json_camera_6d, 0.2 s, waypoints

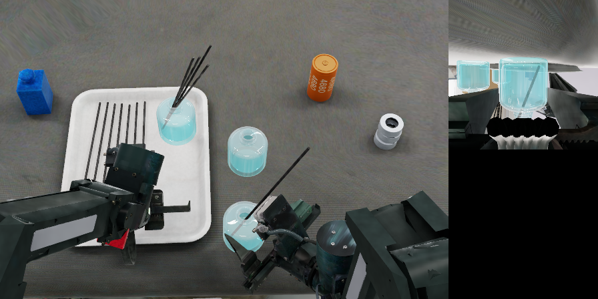R 33 117 918, -72 -39 57, -66 64 -39, 68. L -136 100 950, -1 9 100, -100 4 -2, 13. Camera 879, 0 -55 -83
{"right": {"position": [0.033, 0.117, 0.918], "rotation": [0.213, 0.659, 0.721, -0.659, 0.642, -0.392], "gripper": 0.068}, "left": {"position": [-0.136, 0.100, 0.950], "rotation": [0.038, 0.995, -0.089, -0.999, 0.036, -0.017], "gripper": 0.013}}

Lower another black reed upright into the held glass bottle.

{"right": {"position": [0.035, 0.123, 0.923], "rotation": [0.222, 0.677, 0.702, -0.660, 0.634, -0.403], "gripper": 0.055}, "left": {"position": [-0.138, 0.095, 0.950], "rotation": [0.037, 0.997, -0.062, -0.999, 0.036, -0.021], "gripper": 0.013}}
